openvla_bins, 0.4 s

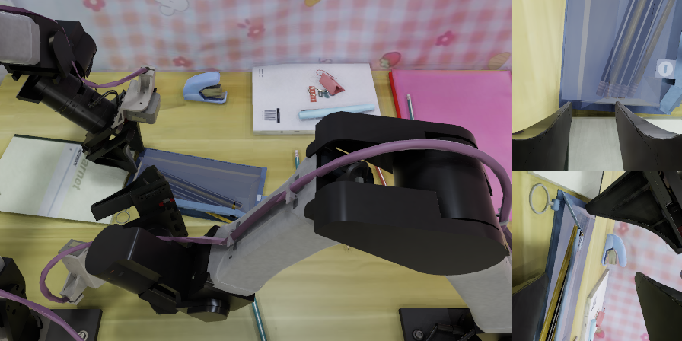R -150 40 634, -46 -46 76, -16 -80 -59, 86. L -204 -24 711, 64 49 59, -9 81 -58, 42. Camera 590, 0 -58 -82

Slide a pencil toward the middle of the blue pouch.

130 127 120 130 126 130 255 128 128 128 128 128 128 123
